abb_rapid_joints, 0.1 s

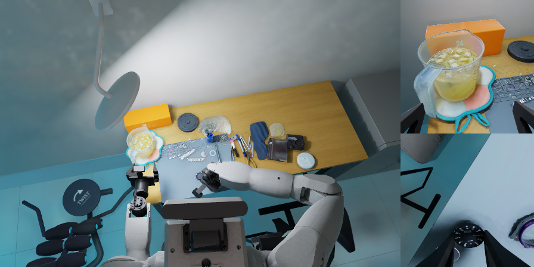R joints -48 -41 87 111 33 -29 78, 381 -62 20, -2 -1 -100, 75 66 -2, 31. L joints -30 4 3 -126 4 25 0, 459 239 138, 95 -2 -32, -3 -100 -2, 89. Camera 45 14 1327, 43 -3 -90, -6 -100 0
T_ROB_R: MoveAbsJ [-47.6,-40.8,86.7,110.6,33.1,-29.4,78.2], vmax, fine, tool0;
T_ROB_R: g_MoveTo 30.8;
T_ROB_L: MoveAbsJ [-29.8,4.2,2.8,-126.1,3.7,25.3,0.5], vmax, fine, tool0;
T_ROB_L: g_MoveTo 89.4;

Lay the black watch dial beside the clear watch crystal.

T_ROB_R: MoveAbsJ [-47.5,-40.6,86.7,110.0,33.1,-29.0,78.1], vmax, fine, tool0;
T_ROB_R: g_MoveTo 27.9;
